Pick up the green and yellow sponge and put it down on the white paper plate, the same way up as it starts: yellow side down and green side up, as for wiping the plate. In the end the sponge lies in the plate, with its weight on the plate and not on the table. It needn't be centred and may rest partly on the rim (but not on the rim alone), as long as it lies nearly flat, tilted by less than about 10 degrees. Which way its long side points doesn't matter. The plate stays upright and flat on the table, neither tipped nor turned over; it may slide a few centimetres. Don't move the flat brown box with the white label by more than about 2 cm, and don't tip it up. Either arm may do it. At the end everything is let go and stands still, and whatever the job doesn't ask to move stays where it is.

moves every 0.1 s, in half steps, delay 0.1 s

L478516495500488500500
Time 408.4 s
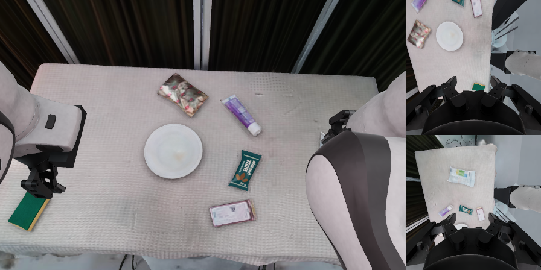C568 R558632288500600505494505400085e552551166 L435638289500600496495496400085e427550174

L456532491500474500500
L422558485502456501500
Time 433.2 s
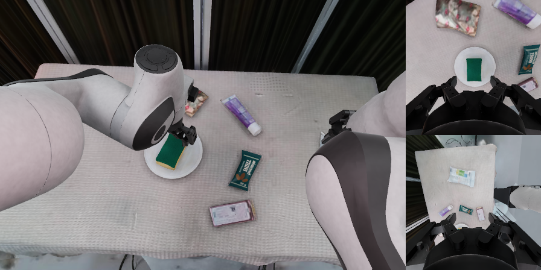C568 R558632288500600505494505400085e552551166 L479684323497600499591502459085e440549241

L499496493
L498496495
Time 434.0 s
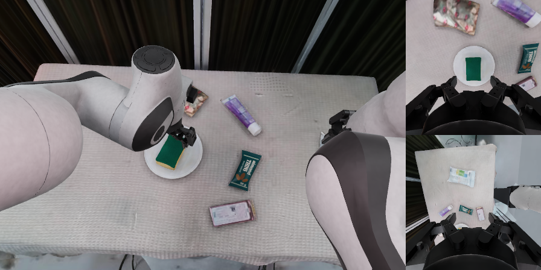C568 R558632288500600505494505400085e552551166 L479684322498600498591501459085e440549241

L499494497
L498494499
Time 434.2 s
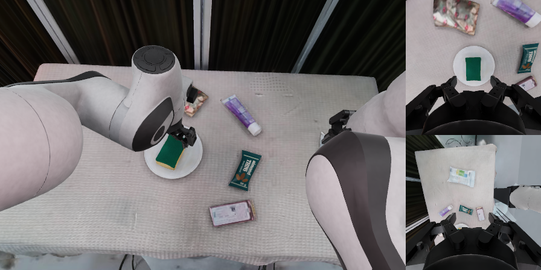C568 R558632288500600505494505400085e552551166 L479684322498600498591501459085e440549241

L498494499
L498494499
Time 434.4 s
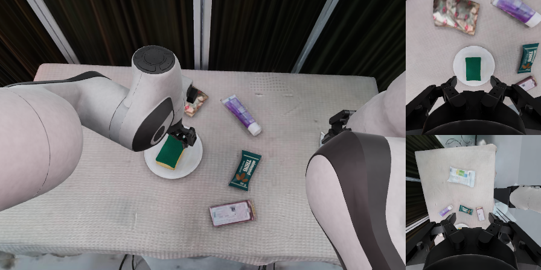C568 R558632288500600505494505400085e552551166 L479684322498600498591501459085e440549241

L500494500
L500494500
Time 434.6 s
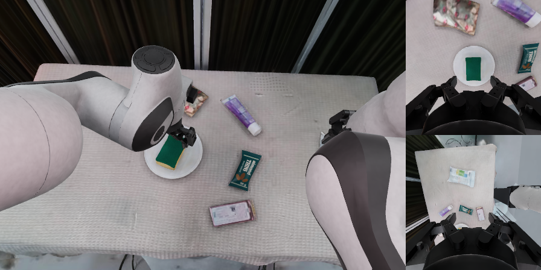C568 R558632288500600505494505400085e552551166 L479684322498600498591501459085e439549240

L499494497
L499494497
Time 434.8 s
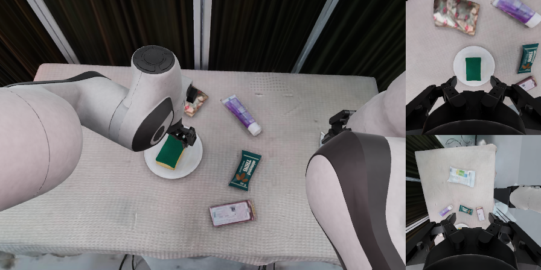C568 R558632288500600505494505400085e552551166 L479684323498600498591501459085e439549240

L499494497
done
